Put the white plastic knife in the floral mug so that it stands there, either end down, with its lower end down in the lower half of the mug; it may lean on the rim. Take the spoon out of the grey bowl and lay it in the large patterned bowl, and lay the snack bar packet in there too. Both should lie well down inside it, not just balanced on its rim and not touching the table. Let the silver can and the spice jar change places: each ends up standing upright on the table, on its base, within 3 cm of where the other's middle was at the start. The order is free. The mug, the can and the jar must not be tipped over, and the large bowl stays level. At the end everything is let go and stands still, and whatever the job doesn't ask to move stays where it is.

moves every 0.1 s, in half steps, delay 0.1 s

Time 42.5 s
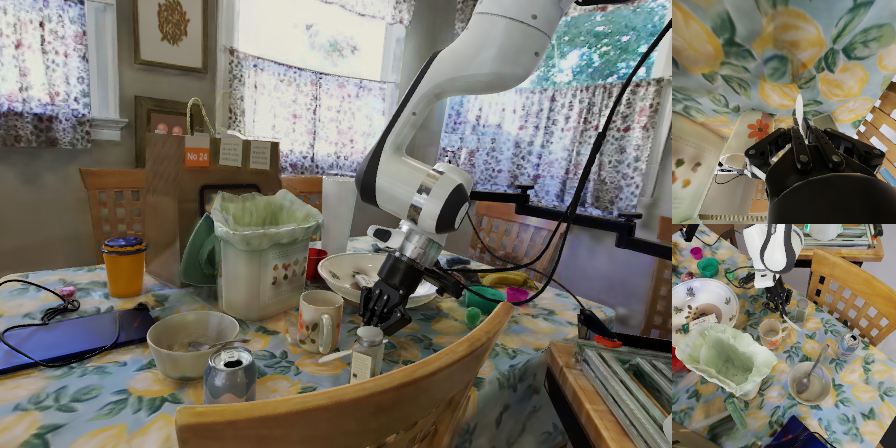C513 R520589412460590482545502411013e581435380

R516446480
R512470484
R507482488494500498490
R505486491494500498490
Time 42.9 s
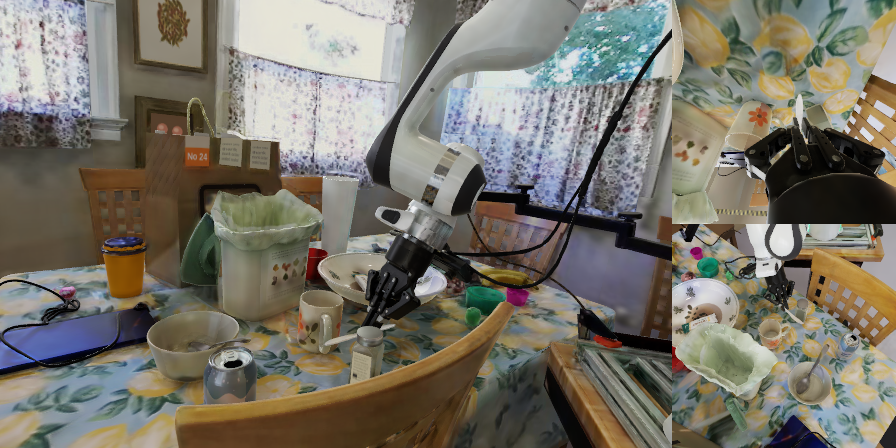C513 R522583410460590483545503411013e586430375

R501486493
R501484493
R501484493
R499484494
R499484494
R498484493
R498484493
R498484493
R498484493
R497480495497500495490
R494476498502500491490
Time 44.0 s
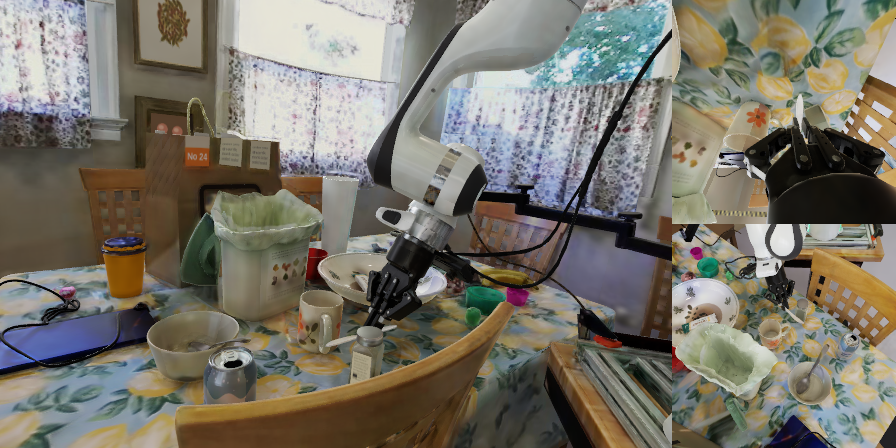C513 R522583410461590482546502411012e586430374

R486466504512498479490
R480456510523494467490
R473450515529494459490
R473452512530496465490
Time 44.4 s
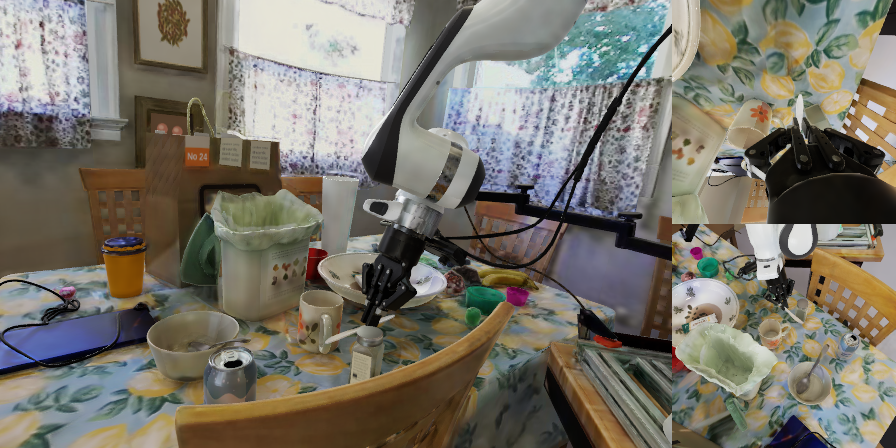C513 R520579412475596487551501414012e586428370

R472452513530496465490
R481462518527498473490
R476454527531498464490
R468444534536494454490
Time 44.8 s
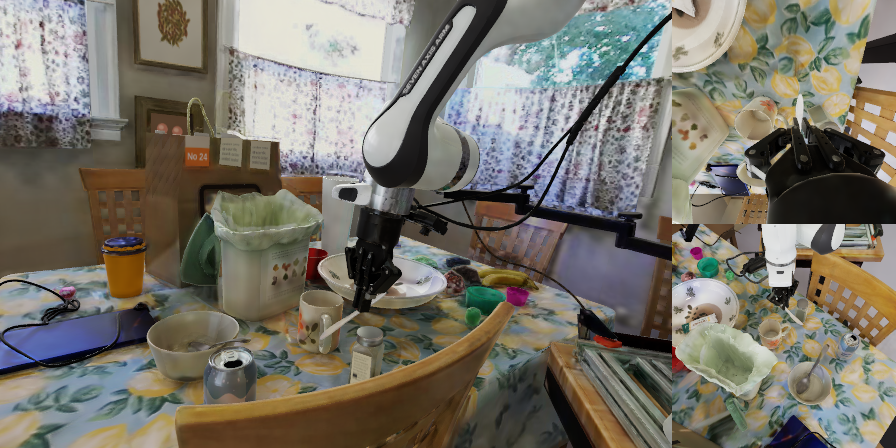C513 R517573412493600501555504417012e585426362

R458434541542492447490
R447430545546490442490
R440436550549490442490
R436444559549490442490
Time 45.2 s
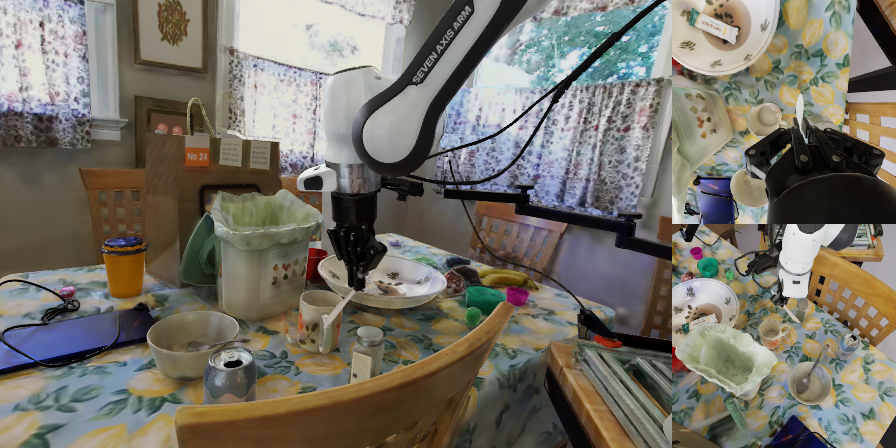C513 R513561415519596520562503422012e581427355

R439458561546492448490
R442468561543492452490
R450478557538494458490
R458484553533494465490
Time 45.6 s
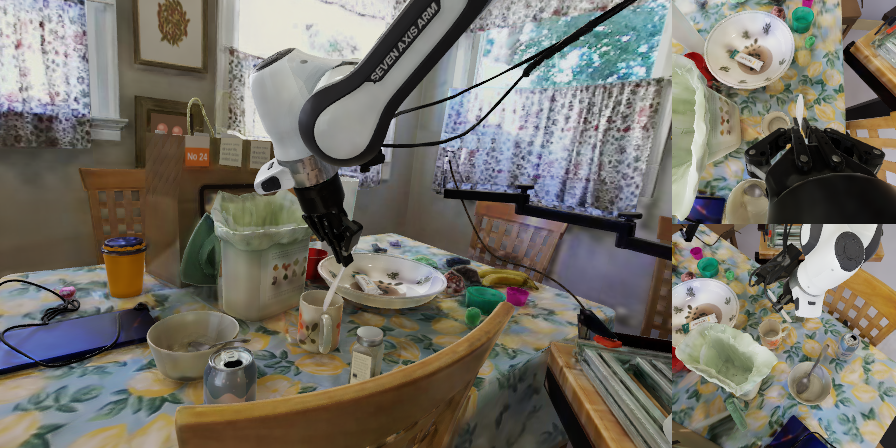C513 R507554420540583538567501426012e571433350

R464486548529494469490
R471486543527494473490
R472482542525494474490
R475480541524494476490
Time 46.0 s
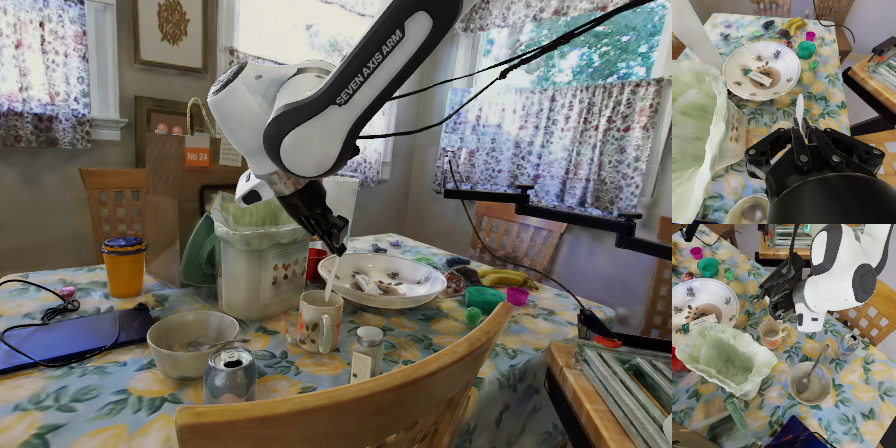C513 R505551426549572549570500429012e564440348

R475502539518496484490
R474524536511498489490
R478550528508498493490
R481566521505500494490
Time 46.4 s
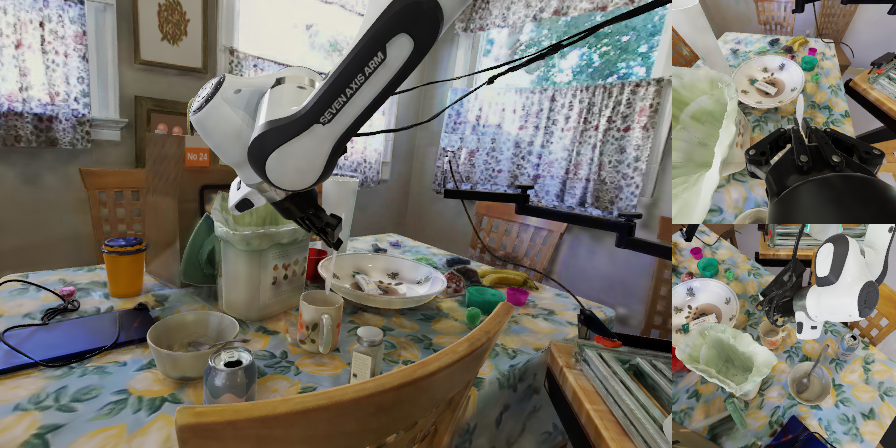C513 R504552429553566554571500429012e559445347

R482578516
R479586511
R477592507
R476596501
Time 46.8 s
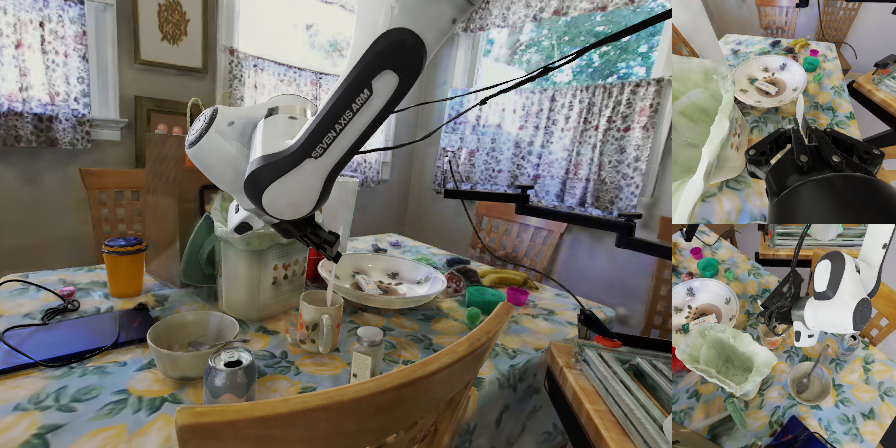C513 R504560431555563555572499430012e555451347

R477590500
R478584498498502506490
R478568498498502506490
R480556500498504506490
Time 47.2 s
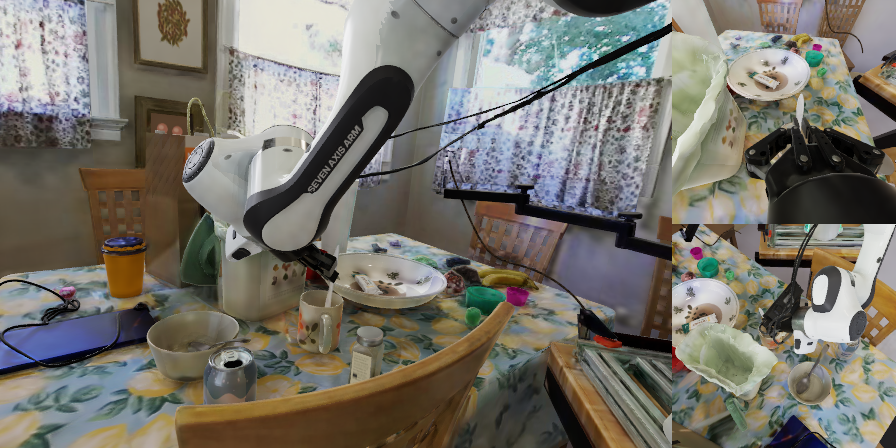C513 R503569431555562557572499431012e552456347

R481546498497504508490
R481542498495504506490
R484538498495504506490
R484534498495504506490
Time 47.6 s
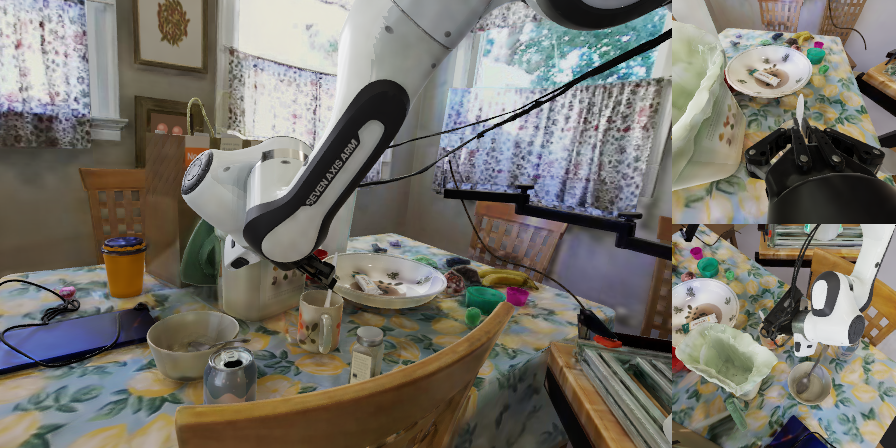C513 R503571431554562557572500431012e551458347

R485532496495504506490
R485530496495504506490
R485530496495504506490
R485530496495504506490
R485530496495504506490
R488526499496504505490
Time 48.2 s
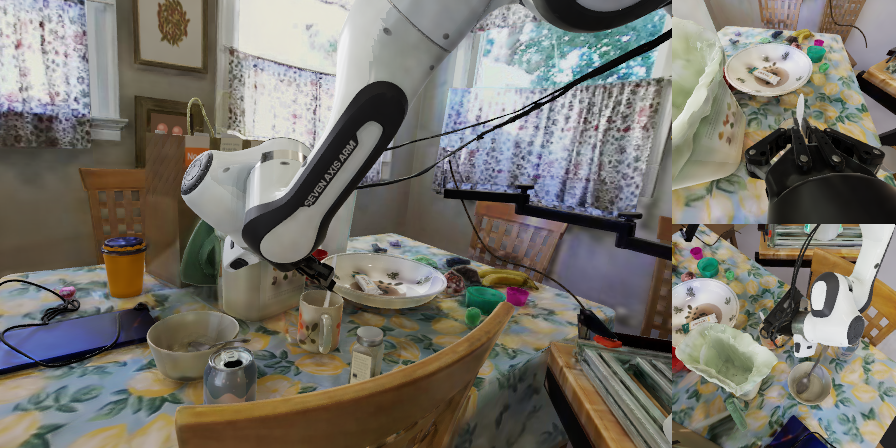C513 R502573431554563555572500430012e550458348

R492518501
R494510501
R496504499
R497502498
